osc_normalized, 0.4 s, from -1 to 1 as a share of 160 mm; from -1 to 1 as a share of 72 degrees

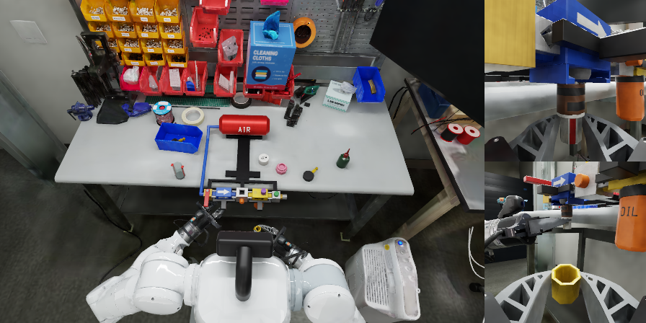R 298 -52 -76, 56 83 1, 83 -56 1, 23. L 401 92 -38, 70 -69 21, -70 -71 0, 18. Camera -143 2 1061, 56 2 -83, 5 -100 1

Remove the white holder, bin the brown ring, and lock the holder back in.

[0.000, 0.000, 0.000, 0.000, 0.000, 0.000, 0.99, 0.005, 0.004, 0.003, 0.003, -0.001, 0.221, 1.00]
